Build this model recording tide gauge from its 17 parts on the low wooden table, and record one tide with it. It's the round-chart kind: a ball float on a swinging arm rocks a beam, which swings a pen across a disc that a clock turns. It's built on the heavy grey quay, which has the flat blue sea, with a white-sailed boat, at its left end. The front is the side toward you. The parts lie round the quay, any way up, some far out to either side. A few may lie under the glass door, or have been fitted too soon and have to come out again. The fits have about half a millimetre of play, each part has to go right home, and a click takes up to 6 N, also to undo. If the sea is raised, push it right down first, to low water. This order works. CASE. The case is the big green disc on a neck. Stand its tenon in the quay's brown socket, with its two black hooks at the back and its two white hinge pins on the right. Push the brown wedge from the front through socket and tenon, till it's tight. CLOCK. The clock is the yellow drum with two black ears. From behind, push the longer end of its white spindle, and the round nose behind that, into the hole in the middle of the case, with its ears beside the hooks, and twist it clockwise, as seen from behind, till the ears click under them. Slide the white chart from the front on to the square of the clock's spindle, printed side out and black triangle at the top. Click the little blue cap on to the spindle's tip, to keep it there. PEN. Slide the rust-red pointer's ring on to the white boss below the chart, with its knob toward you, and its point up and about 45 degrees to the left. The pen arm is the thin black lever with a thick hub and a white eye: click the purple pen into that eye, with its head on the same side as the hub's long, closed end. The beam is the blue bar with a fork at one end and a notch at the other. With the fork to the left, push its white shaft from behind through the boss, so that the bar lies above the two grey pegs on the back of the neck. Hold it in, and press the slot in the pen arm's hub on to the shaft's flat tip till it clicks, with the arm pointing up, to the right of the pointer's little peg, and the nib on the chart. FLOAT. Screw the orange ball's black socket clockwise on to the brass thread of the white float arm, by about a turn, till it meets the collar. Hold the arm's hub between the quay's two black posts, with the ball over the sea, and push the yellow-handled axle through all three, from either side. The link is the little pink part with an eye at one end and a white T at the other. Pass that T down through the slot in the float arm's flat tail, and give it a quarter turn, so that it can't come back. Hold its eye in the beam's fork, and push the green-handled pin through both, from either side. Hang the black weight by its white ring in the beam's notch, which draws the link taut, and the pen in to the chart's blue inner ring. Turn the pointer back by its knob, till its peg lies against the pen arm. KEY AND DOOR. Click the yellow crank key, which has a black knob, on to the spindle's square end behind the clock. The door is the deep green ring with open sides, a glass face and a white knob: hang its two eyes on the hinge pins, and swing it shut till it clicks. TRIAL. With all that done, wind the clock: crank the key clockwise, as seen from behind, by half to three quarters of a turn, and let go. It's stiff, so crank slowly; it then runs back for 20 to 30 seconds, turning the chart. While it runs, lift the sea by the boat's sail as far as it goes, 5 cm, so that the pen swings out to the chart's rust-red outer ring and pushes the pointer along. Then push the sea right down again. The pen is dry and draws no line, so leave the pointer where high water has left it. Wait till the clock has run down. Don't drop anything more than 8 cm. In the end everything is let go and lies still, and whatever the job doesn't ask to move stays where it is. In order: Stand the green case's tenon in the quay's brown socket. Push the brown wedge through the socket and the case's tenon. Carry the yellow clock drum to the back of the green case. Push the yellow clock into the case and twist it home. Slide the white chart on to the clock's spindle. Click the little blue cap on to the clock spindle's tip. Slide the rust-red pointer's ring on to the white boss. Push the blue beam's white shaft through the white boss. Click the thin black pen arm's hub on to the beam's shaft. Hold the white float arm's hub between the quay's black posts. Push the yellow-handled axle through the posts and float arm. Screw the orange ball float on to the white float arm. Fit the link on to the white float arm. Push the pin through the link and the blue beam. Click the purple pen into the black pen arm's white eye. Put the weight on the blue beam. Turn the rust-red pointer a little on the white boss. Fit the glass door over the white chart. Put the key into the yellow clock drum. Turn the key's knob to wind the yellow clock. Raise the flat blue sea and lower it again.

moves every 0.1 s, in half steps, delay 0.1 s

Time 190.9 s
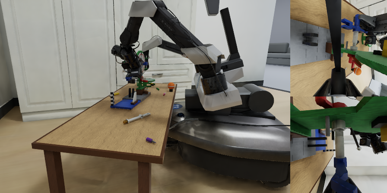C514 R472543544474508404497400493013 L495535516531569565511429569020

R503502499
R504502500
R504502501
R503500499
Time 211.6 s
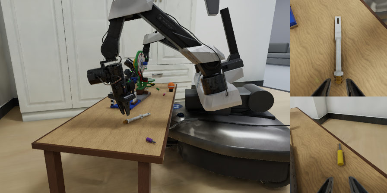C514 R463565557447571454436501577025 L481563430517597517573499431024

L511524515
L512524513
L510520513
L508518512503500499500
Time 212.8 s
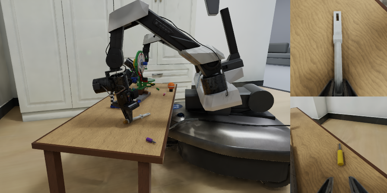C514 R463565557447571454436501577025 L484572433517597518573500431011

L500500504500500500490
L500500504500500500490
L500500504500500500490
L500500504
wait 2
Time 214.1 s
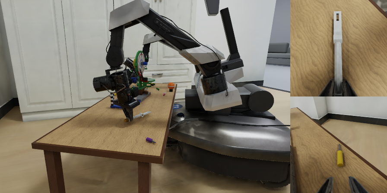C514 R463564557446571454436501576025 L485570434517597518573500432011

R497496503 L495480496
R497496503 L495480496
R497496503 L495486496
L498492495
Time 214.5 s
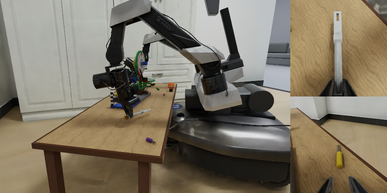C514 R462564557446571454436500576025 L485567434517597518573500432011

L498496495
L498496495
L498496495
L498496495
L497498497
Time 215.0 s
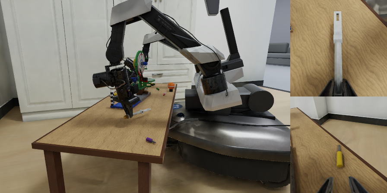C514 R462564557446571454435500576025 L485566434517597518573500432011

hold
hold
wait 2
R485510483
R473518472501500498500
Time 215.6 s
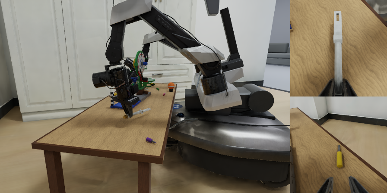C514 R462564557446571454435500576025 L484566434517597518573500432011

R471524465501500496500
R487526469502500494500
R489524474
R489522478
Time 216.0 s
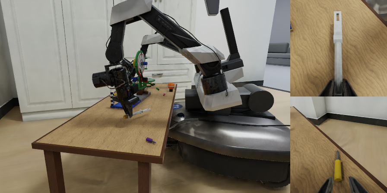C514 R456565553446572456436499577025 L484566434517597518573500432011

R488520480
R493520484
R494516487
R496518490
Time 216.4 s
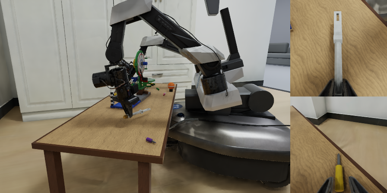C514 R454567550446572455436499576025 L484566434517597518573500432011

R496518490
R497520490
R499518491
R502512494500500496474
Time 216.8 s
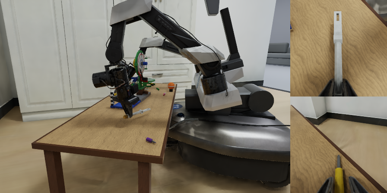C514 R452569549446572455436499576025 L484566434517597518573500432011

R503508497500500496474
R501504496501500498487
R503506497500502500488
R503506497500500500488
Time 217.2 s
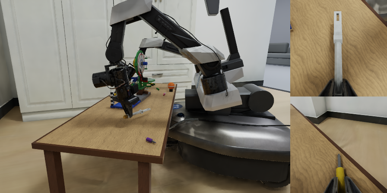C514 R452570549447572456436500577012 L484566434517597518573500432011

R503504497500500500488
hold
hold
hold
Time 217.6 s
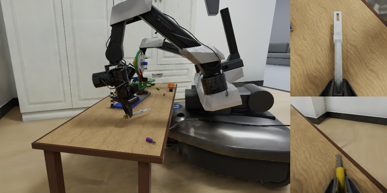C514 R452570548447572456436500577012 L484566434517597518573500432011

hold
hold
R498478510504502500490 L495474535503494499490
R495456517508504501490 L491448572505488498490
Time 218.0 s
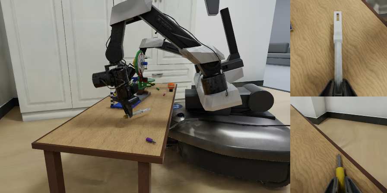C514 R452570548447572456436499577012 L484566434517597518574499433011

R492452531514508503490 L483440586506490500490
R482450540516512509490 L483446579506492502490
R482458540517512507490 L489456566504492501490
R484462545519514506490 L490460569504492500490
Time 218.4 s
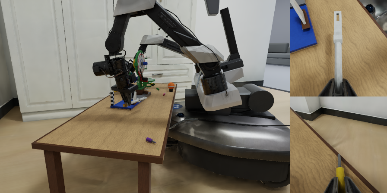C514 R451565554444576467441491580012 L482556447517596522580500440011

R484464552521516506490 L488462573506490500490
R484464550520514508490 L489468571506492500490
R488462547520514508490 L490476574504492500490
R490460548521514506490 L490482578505490498490
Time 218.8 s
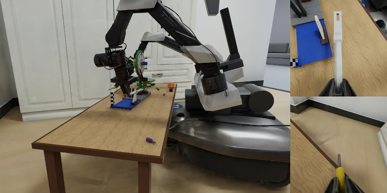C514 R450561563440578484450478583012 L480550459515595526585501447011

R488458540519512507490 L494488575505492498490
R488450514512508509490 L494498575503490497490
R488448493505504509490 L492506579503490497490
R486446481503500508490 L494510575505492498490
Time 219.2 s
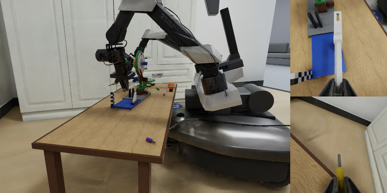C514 R448555569436577498457466584012 L477547473513594530589502455011

R485442462498496510490 L496516569503492497490
R483436446493494512490 L494520569503490497490
R483432435491492512490 L491524572503490499490
R487450456494494509490 L496520548
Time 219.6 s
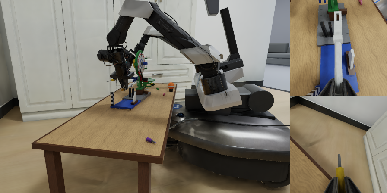C514 R447547562434575496456465583012 L475549486512594533593501463011

R489450457494494509490 L500520539503498499490
R492448449493494508490 L497520540503494499490
R491438441491492512490 L496520548503492499490
R493448454494494510490 L501516535
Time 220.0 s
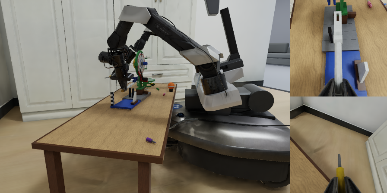C514 R446540553431572491454467582012 L473551493511593535594501467011

R497448454493494508490 L505518526
R497442447492496510490 L504518523
R498432439489494511490 L502518527502498501490
R499448454493496508490 L503514519
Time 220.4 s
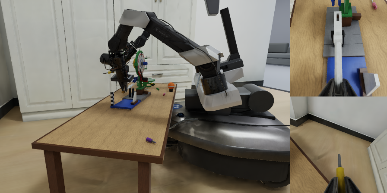C514 R446532545429569486453468582012 L473554498511593536595501468011

R508450458491502505490 L504508510
R517448453489508506490 L504502506
R521438442486508507490 L502502505
R529434438484510507490 L503502503
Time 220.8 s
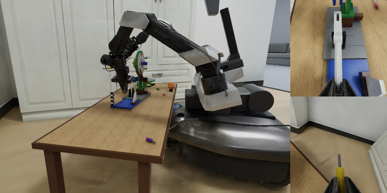C514 R448525537426566484457472586012 L473555499510593536595501469011

R533432440484514507490 L503502503
R536432441484516509490
R524450456489508506490
R529450460487508506490
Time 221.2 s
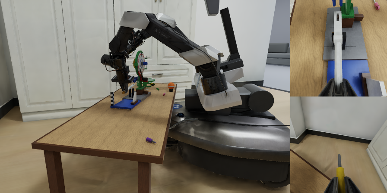C514 R454515527423562487468479592012 L473555500510593536595502469011

R535446462483516506490
R541436456482516508490
R545430451479514509490
R548430455477516510490
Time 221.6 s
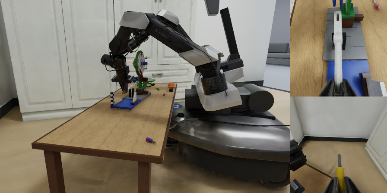C514 R460508522420559491480487597012 L473555500510593536595502469011

R547434458479514509490
R552436461479514509490
R555438464477516508490
R547448469483510506490
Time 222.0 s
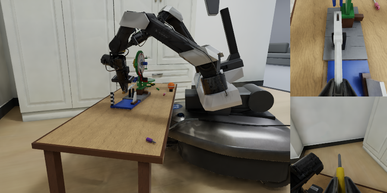C514 R469498516416555495493500600012 L473555500510593536595502469011

R548480472491502501490
R555514477498500495490
R550546481507496488490
R541560484510492485490
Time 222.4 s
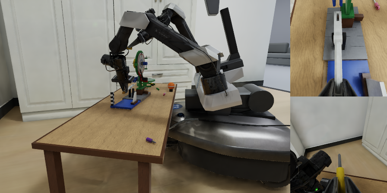C514 R479497511417555495497505600012 L474555500510593536595502469011

R534568490512492486490
R524552494511494489490
R523554496508498490490
R525562497504500489490
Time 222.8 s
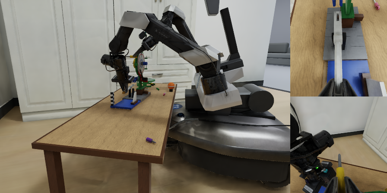C514 R485509510422563496493497600012 L474555500510593536595502469011

R527568498505500487490
R526574500505502487490
R526576500505504487490
R523570503504504489490
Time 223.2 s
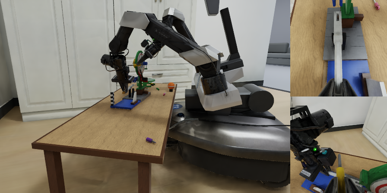C514 R490521510427568499495495600012 L474555500510593536595502469011

R524570505504506489490
R527572509504508489490
R526572510504508489490
R523576511502512490490
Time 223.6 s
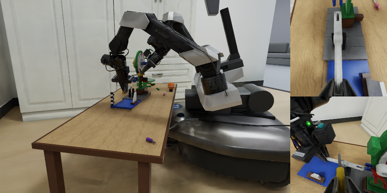C514 R495534510433574503498494600012 L474555500510593536595502469011

R520572510499516493490
R517564511500514494490
R510556506496518499490
R503548503493520501490
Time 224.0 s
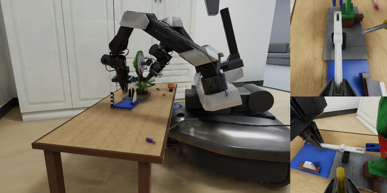C514 R499546511436577509508495600012 L474555500510593536595502469011

R499542502493518501490
R497528501495512502490
R498520499498514506490
R499516497498516510490
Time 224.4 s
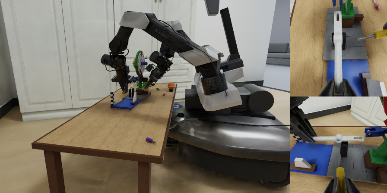C514 R500553512437576513519499598012 L474555500510593536595502469011

R502516494498514510490
R505514493500508506490
R496510499500506504490
R488506502500508506490
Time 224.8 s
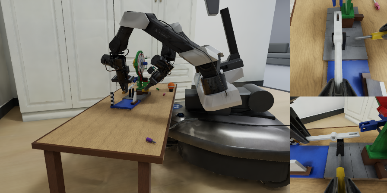C514 R500555512434573519527500596012 L474555500510593536595502469011

R486506507501510507490
R490504504500506504490
R493502501
R493498501
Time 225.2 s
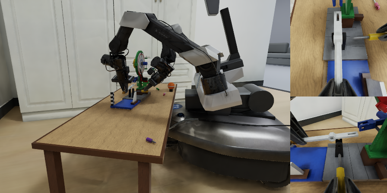C514 R499556513433571522531500595012 L474555500510593536595502469011

R493498501
R494498500
R494496500
R496498500
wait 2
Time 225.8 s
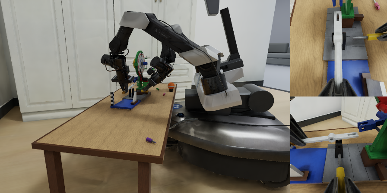C514 R499556513433571522531500595012 L474555500510593536595502469011

hold
hold
L504502501499500497490
L507502503498500495490
L506502502
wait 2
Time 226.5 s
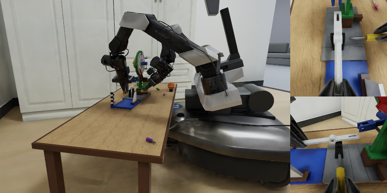C514 R499556513433571522532501595012 L474556500512593535595500469011

hold
hold
L501502503
L500506506
L500506506
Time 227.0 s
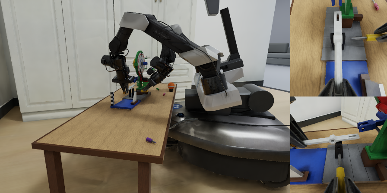C514 R499556513433571522532501595012 L474556500512593535595499469011

L500504504
L501502503
L501502503
hold
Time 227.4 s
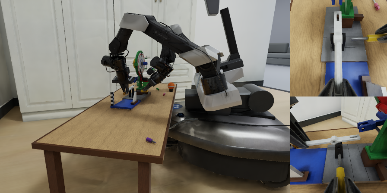C514 R499556513433571522532501595012 L474557501512593535595499469011

L501502503
hold
L500502504
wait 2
L497502501
hold
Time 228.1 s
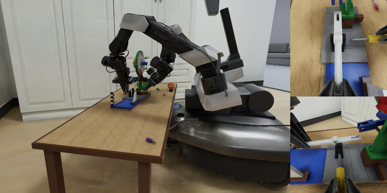C514 R499556513433571522532501595012 L475557502513593535595499469011

L500502500
L502502501
hold
L499502502
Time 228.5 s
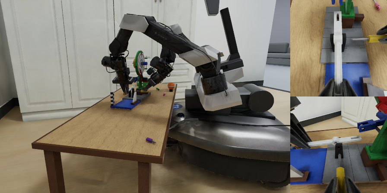C514 R499556513433571522532501595012 L475557502513593535595499469011

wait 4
L500504504
L501506507
L503508508
L503508510
L500506506
